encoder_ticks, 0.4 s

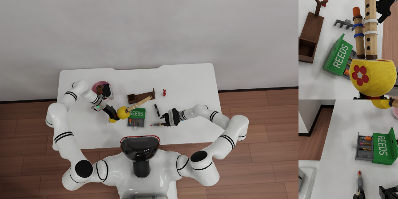R joints 34 71 -151 -83 -62 -38 91, 265 -133 90, 2 59 -81, 99 7 8, 34. L joints -66 -74 167 48 34 75 -111, 298 157 162, -30 -45 -84, -88 -21 43, 30. Camera 42 -31 1300, 30 -2 -95, -6 -100 0
2432,2852,331,1098,1346,1611,3086,34,1300,1206,3954,2593,2438,2897,784,30

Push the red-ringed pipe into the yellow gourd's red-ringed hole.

2359,2917,394,1252,1423,1511,2929,33,1300,1206,3954,2593,2438,2897,784,0
